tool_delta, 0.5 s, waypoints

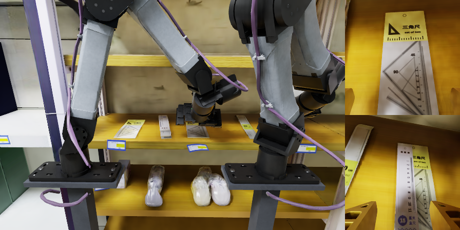R 382 203 640, 7 55 83, 98 -17 4, 48. L 84 236 647, 0 64 77, 100 4 -3, 90. Camera 282, 0 31 95, 100 0 0

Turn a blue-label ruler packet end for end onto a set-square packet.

R492406502500492523509 L505428476521503501492
